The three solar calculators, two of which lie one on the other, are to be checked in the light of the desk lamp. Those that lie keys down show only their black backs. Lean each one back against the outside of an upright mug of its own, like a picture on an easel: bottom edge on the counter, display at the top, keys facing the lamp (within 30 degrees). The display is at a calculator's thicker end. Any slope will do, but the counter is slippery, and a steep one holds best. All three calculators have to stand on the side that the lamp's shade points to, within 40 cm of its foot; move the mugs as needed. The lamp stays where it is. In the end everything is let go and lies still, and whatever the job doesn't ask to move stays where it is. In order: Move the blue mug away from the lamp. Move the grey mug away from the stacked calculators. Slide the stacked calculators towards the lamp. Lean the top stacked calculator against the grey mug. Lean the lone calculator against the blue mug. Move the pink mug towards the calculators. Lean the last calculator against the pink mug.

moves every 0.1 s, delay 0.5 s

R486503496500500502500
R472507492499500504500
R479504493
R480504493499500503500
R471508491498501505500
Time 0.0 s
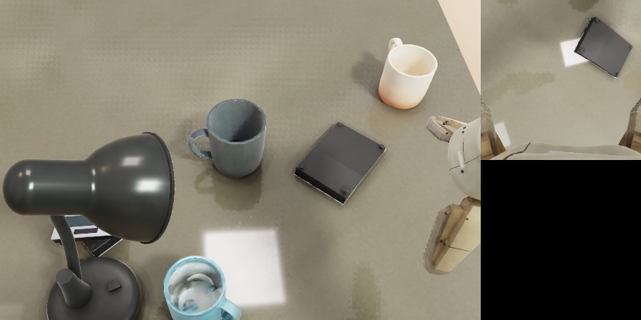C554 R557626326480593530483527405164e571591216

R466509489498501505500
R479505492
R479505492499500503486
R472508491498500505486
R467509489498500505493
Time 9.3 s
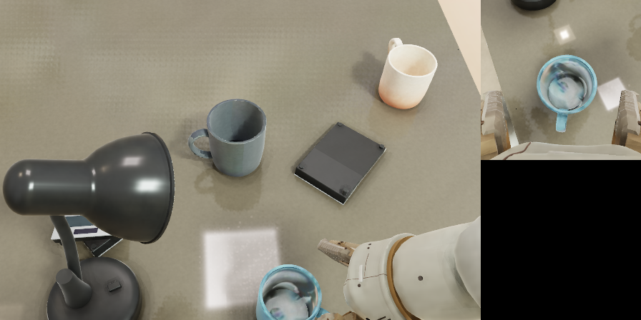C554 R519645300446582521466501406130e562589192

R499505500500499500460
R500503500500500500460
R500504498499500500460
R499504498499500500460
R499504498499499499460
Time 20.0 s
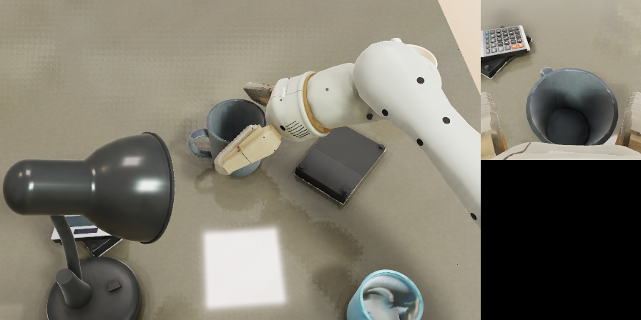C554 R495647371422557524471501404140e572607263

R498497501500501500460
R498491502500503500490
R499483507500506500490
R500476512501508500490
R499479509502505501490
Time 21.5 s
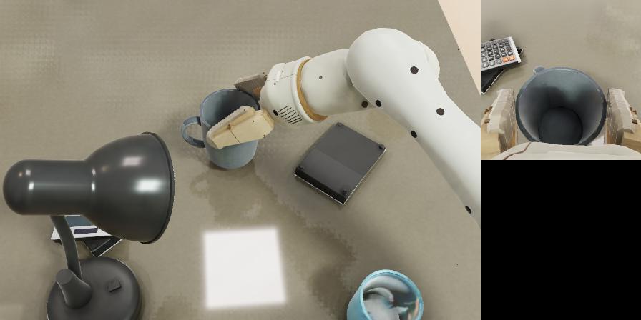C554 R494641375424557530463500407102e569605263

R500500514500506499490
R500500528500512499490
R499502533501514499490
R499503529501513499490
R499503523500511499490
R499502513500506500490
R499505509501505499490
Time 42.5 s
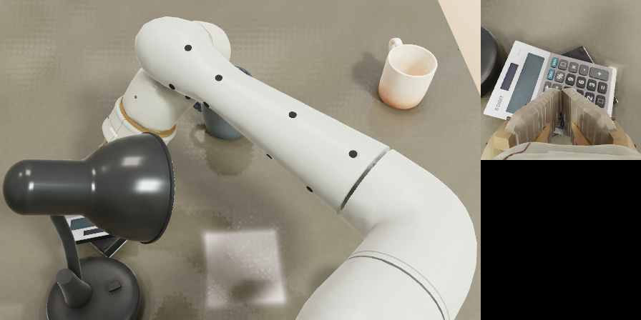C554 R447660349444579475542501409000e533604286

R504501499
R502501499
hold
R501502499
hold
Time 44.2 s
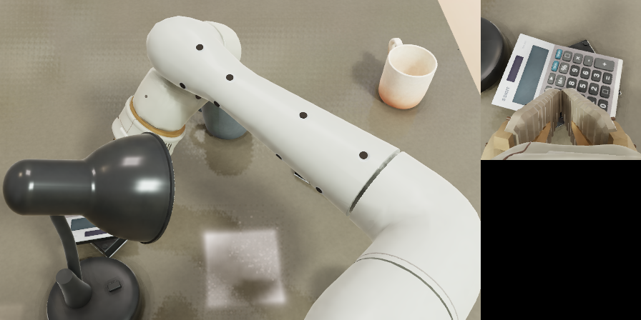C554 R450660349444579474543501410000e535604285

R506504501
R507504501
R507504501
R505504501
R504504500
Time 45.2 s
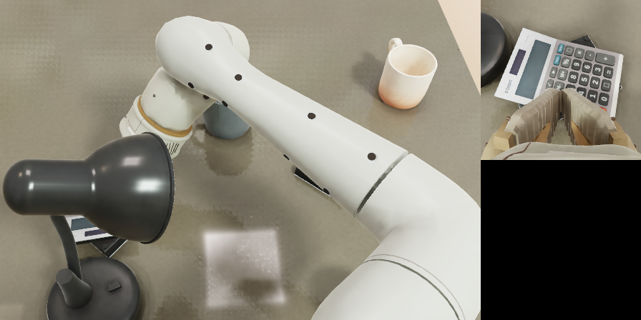C554 R452660350443578474543501410000e536604284

R502504500
R502504500
R502504500
R502504500
R502504500
R502504500
R503499500499501500500
R503494500499502500500
R507493496499507500500
R509491492500511502500
R514493489501511503500
R516495487501511503500
R510499491500508502500
R503502495500504502500
R496504497
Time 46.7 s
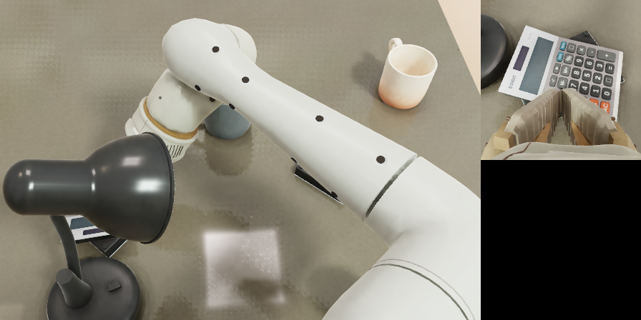C554 R455660349442578477536499407000e539603282

R496505498
R496506498
R497508498
R497508498
R498509498
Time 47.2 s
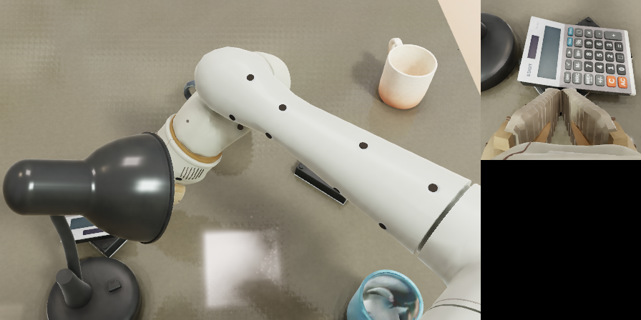C554 R460661345437576485523500403000e547598272

R500509499
R503509499
R506509500
R509509500
R510509501
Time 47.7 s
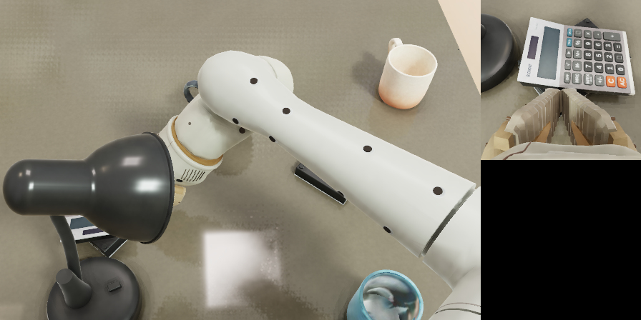C554 R460661345436576486522501402000e548598272

R509508502
R508508502
R508508501
R504502501
R503498502
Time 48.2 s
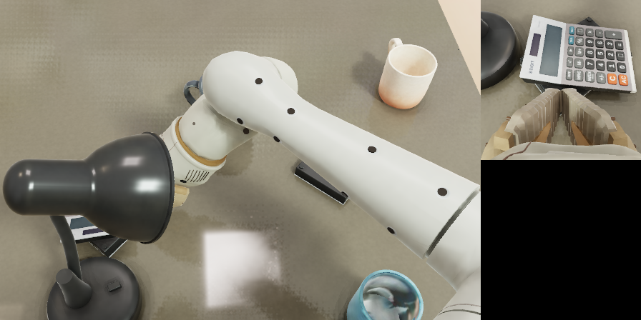C554 R462661345436575486523501403000e549598271

R501497502
R499496501
R498496501
R498496501
R498496501
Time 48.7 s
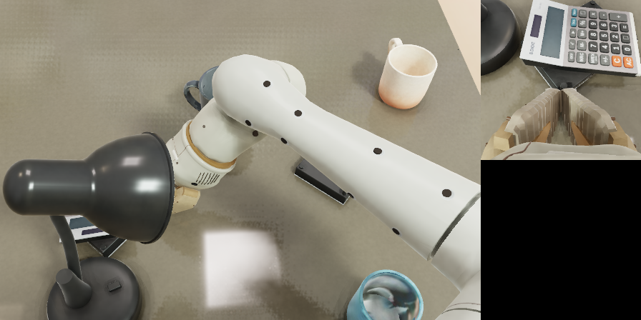C554 R466665345437576485523499403000e550599272

R498496501
R498497501
R499498501
hold
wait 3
R498491500
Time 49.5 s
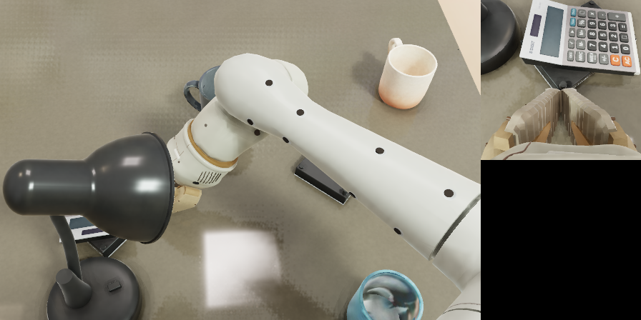C554 R466664345437576485523500403000e550599272

R496484500500499500500
R484476501500496501514
R473472503500495502508
R466483503499494502508
R465493503499494502500
R464498504498494502500
R478500502499497501500
R478504502499497500507
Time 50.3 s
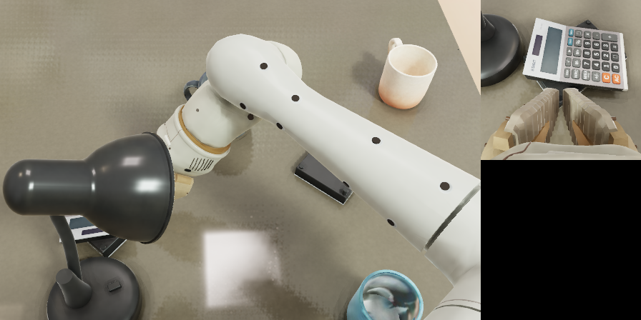C554 R462656346436575483526501403006e547599273

R470504503499496501507
R462507502499495501500
R477506501499497500500
R480509502499498500500
R478511503499498501500
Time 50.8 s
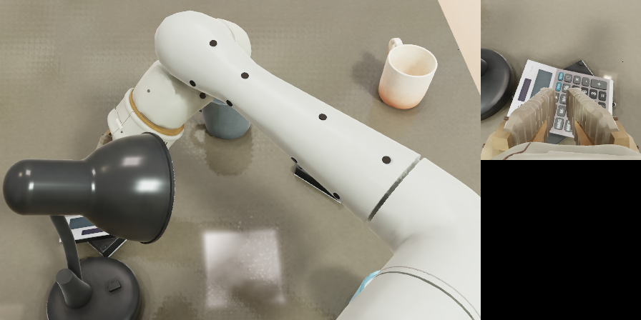C554 R446651347435573477534501406013e538602282

R475512502
R480510501499498500500
R485509500
R489510500
R491508500
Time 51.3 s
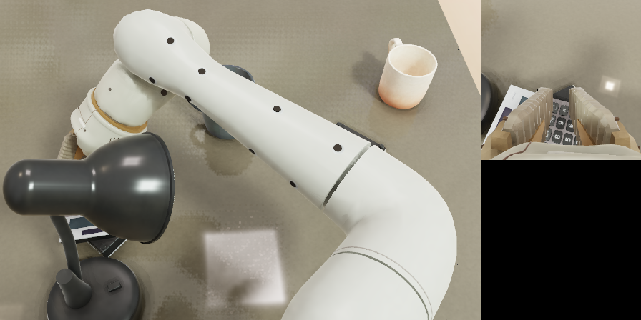C554 R433653348435571473540501408018e529605288

R493508500
R494507500500499500500
R495506499
R495505499
R495506499
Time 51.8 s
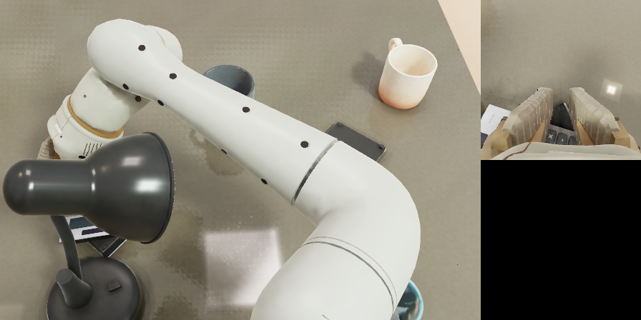C554 R424657348435570471541500409018e524608291

R495506499
R496505499
R497504500
R499504500
R499503500
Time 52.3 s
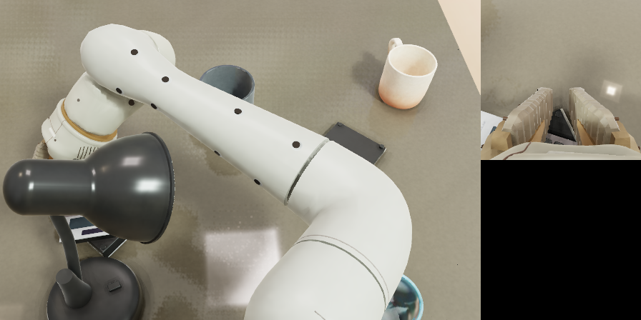C554 R422658348435570471542501409018e522608292

R500502500
R500502500
R500502499
hold
hold
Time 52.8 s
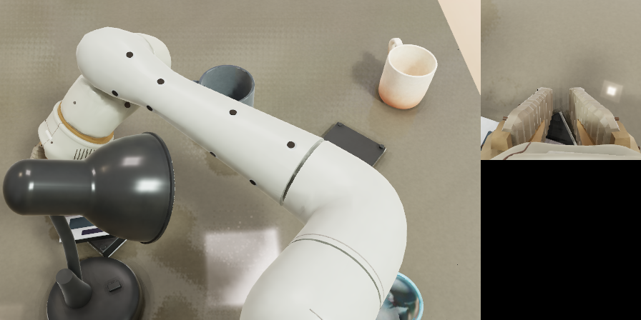C554 R420659348435570470542501409018e522609293

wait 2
R496504498
R492507497
R490510495
R489513494
R491512494
R492509495
R497505498
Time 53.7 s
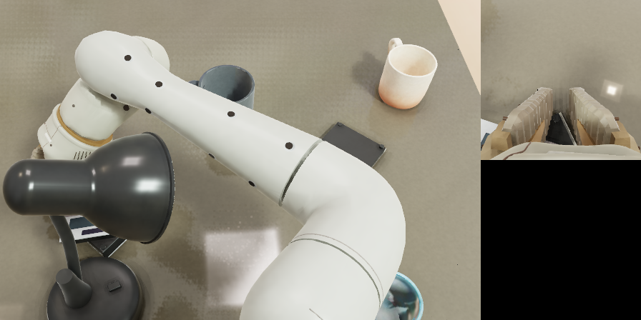C554 R419661347435570471542501409018e521609293

R500504499
R505502500
R508501500
R511500501
R511499500
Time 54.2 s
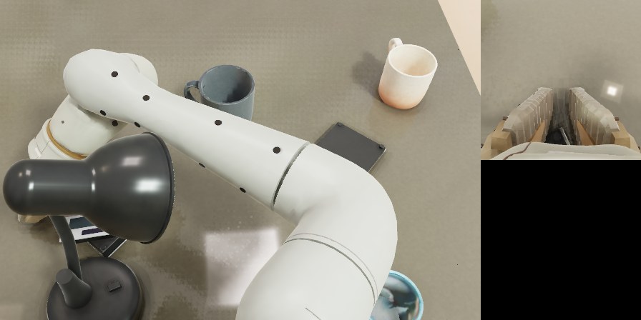C554 R415666345435570470542501409018e520609293

R511500500
R509500500
R508501500
R508501500
R508501500
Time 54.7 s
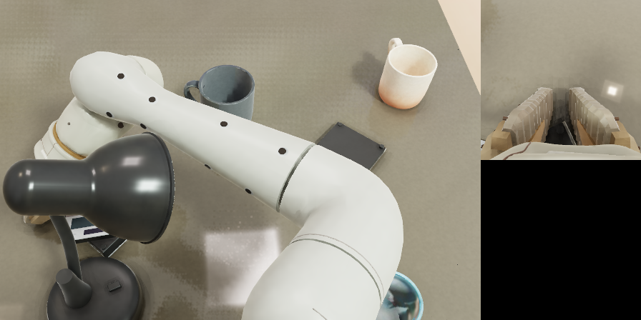C554 R418667345435570470542501409018e522609293

R508501500
R507502499
R505502499
R504502500
R503502500
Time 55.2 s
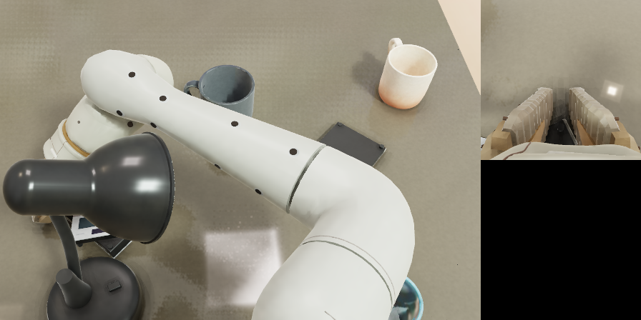C554 R421666345435570471542501409018e524608292

R503502500
R503502500
R503502500
R502502500
R502502500
R502502500
R502502500
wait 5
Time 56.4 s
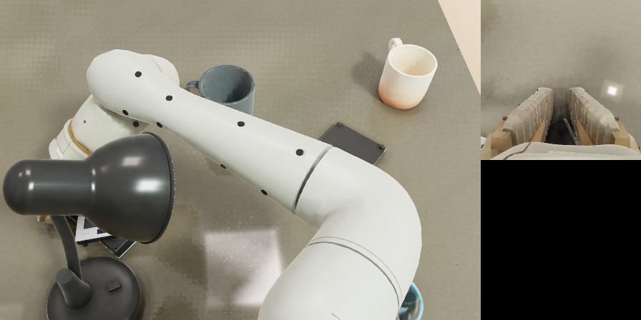C554 R422666345435570470542501409018e525608291

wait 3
R503501500
R506501500
R511502501
R514502501
R519502500
R522502500
R525502501
R526502501
R528501501
R529501500
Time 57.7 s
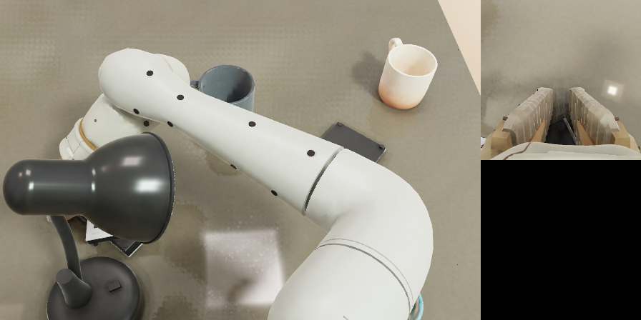C554 R427666345435570470542501409018e528608290

R528500500
R524500501
R515500501
R512501501
R513501500
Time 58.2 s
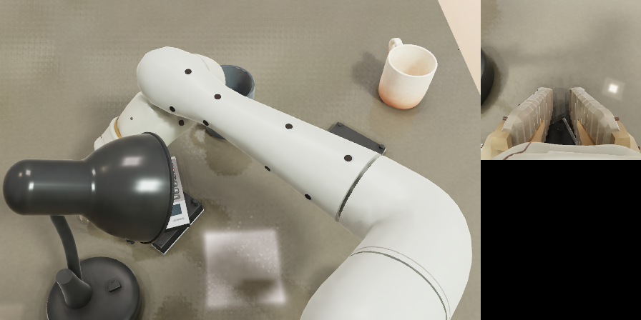C554 R440666346435570470542501409018e535607288

R514501500
R508501501
R506501501
R507501501
R508501501
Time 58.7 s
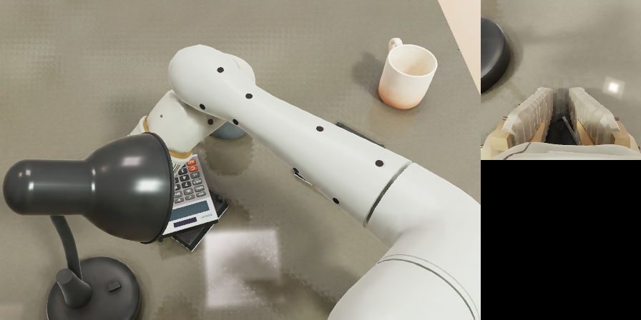C554 R449666346435570470542501409018e540606285

R507501501
R505501501
R505501501
R506501501
R506501501
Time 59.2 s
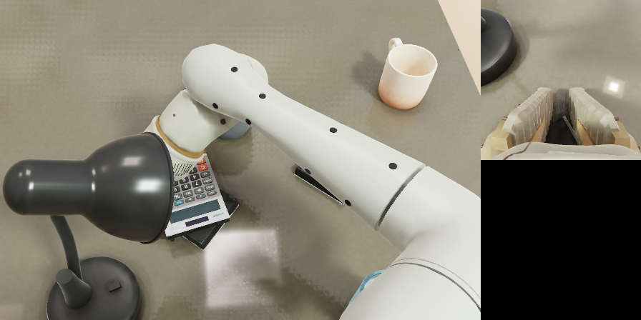C554 R453666346435570470542501409018e542606284

R504502501
R502501502
R502501501
R501502501
R501501502
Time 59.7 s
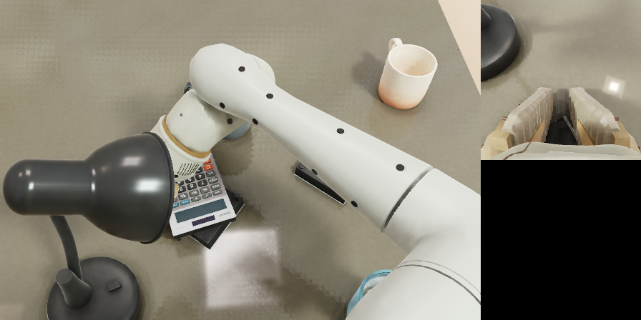C554 R456666346435570470542501409018e544606284

R501501501
R501501501
R501501501
R501501501
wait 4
R499496499504493500500
R498490496509487500500
R497483493510485501500
R499477489510484501500
R502477488511484501500
R503478487511483502500
R506478487510483502500
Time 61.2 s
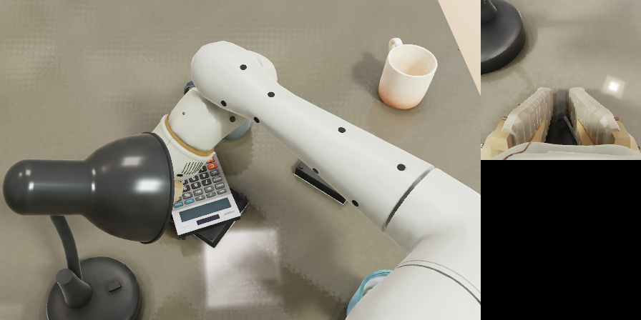C554 R457666346438572469548504413018e544606283

R508480487510484501500
R510482487510484501500
R512482487510483501500
R514484488510484500500
R515485488510484500500
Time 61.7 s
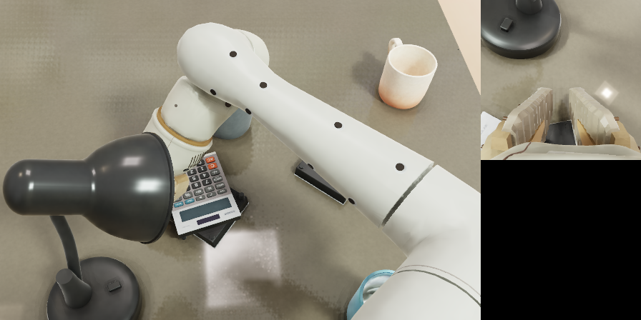C554 R461660341448578465572518433018e543604281

R516488487510483500500
R517490487510483500500
R517491487510484500515
R518492487509484500515e505488479
R518494487509483499518e504488479
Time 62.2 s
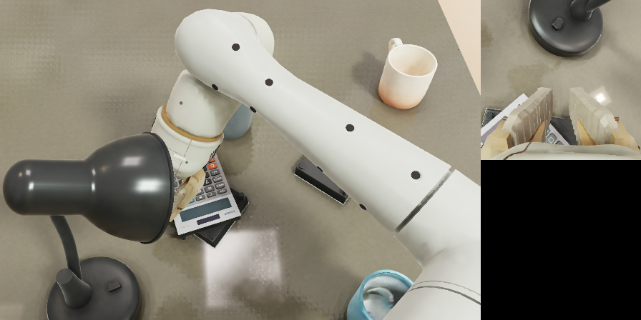C554 R470654336459585466588527462018e545601277

R516494487510483499512
R516495487509483499517
R516496488509484498512
R515497488509484498516
R515497488509483498512
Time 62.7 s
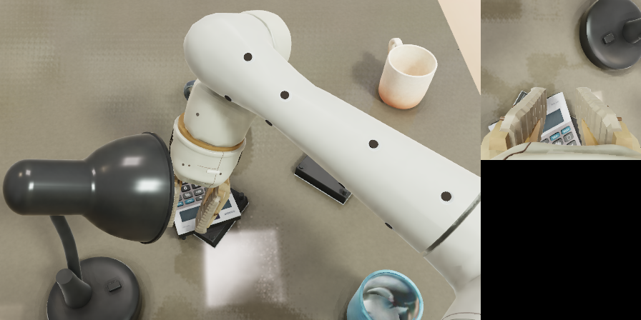C554 R482653331471591470596529496034e549597269

R515497489509483497517
R513497489509483497512
R512496489508483497516
R512496490508484496512
R511496491508484496517
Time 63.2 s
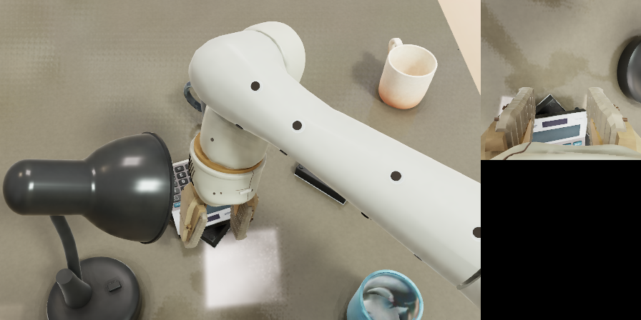C554 R493654326484596478593522530061e554594260

R510496491508483496512
R509496491508483495516
R508496492508483495511
R507495493508483495516
R507495493507484494512
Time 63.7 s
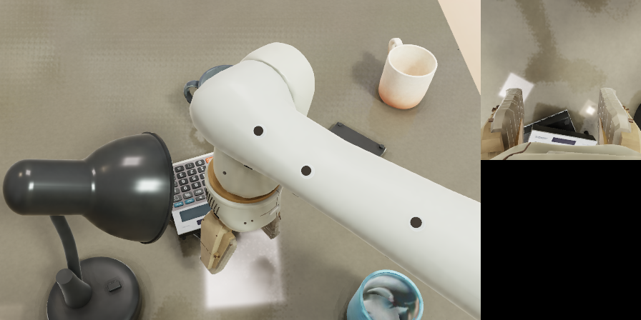C554 R502655322498599489580509560088e558591250

R505495494507484494516
R503495495507483494511
R502495495507483494516
R501495495508484493512
R500495496508484493517
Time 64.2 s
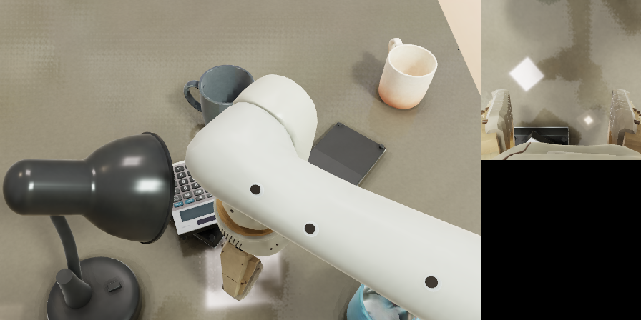C554 R509656320510599503557491582114e561590240

R498494497507483493512
R496495498506484492508
R494495498507484492500
R492496499507483492500
R493495500507484492500e506502492
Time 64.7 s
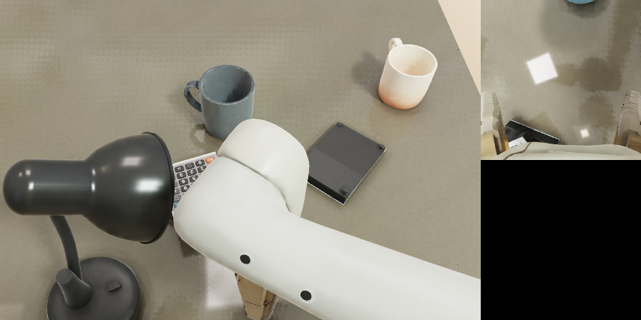C554 R514656319520596520528474592140e563589232

R490495501506484491500e505502496
R489494503506484491500
R487496503506484491500
R486497504506484491500
R485498505506485490500
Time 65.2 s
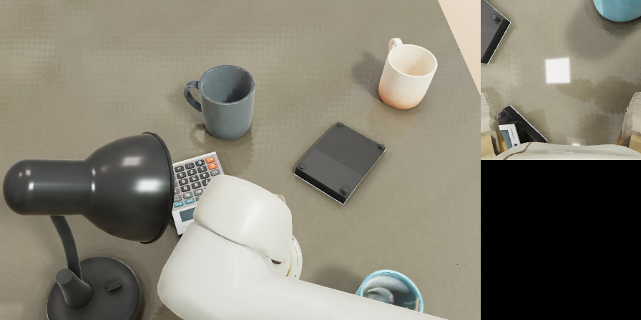C554 R514655319527588538495462592151e564589225

R485498505506485490500
R482498506506484490500
R482498507506484490500
R481499508505485490500
R481499509506485489500
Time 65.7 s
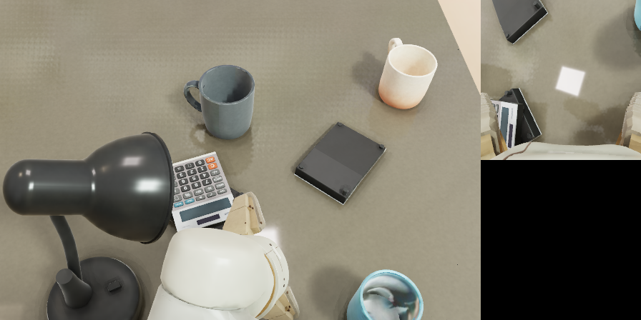C554 R511655322531578555463456582151e565589224

R480501509506485489500
R480502509505485489500
R481502509504487490500
R483502507504489492500
R484502505503490493500
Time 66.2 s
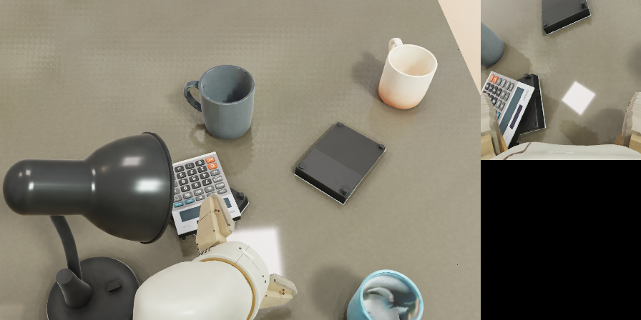C554 R505655327529564571434459563151e564589226

R489501502501494497500
R490501501501496498500
R490500502502495497500
R490501502501495497500
R490500501501495498500
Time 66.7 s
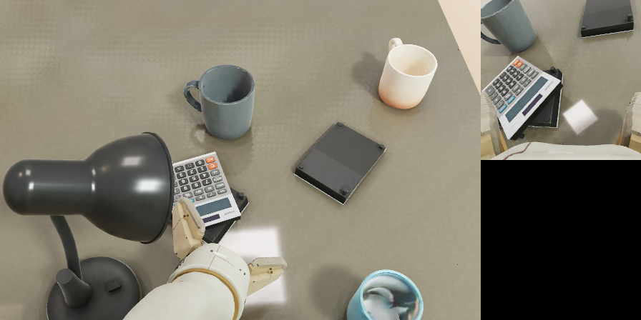C554 R498656332523552582415469543151e562589230

R490500501501495498500
R491500501501496497500
R491500501501496497500
R492500500501497499500
R493500498
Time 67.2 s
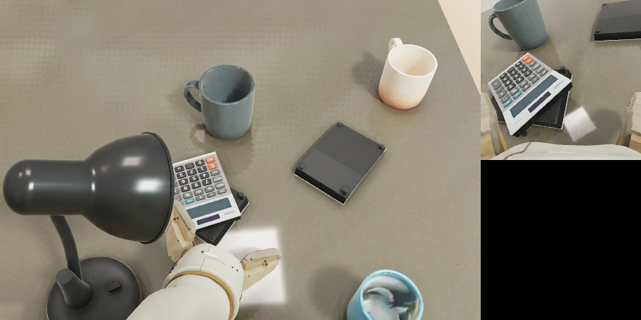C554 R496657334520548586410474535151e561589232

R494499497
R494499498
R494499498
R494499498
R496499498
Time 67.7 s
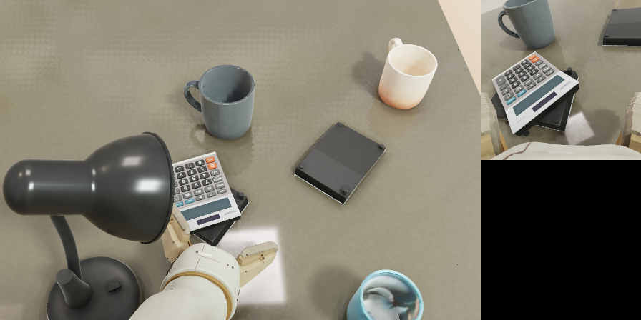C554 R495657336518545588407477530151e561589233

R498499498
R499499499
hold
hold
hold
